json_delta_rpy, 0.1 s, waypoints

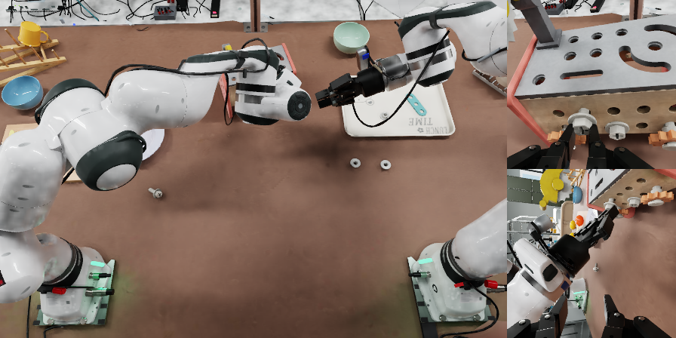R 433 -182 227, -17 93 -32, 15 -30 -94, 45. L 533 12 124, 64 31 -70, 27 -95 -18, 19. Camera -188 -2 1049, 44 2 -90, -1 -100 -2

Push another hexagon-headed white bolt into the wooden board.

{"right": {"position": {"x": -0.6, "y": -0.9, "z": 0.2}, "rotation": {"roll": -0.2, "pitch": -0.1, "yaw": 0.0}}, "left": {"position": {"x": 9.5, "y": -4.7, "z": -4.4}, "rotation": {"roll": 0.1, "pitch": -0.6, "yaw": 0.2}, "grip": 0.00}}
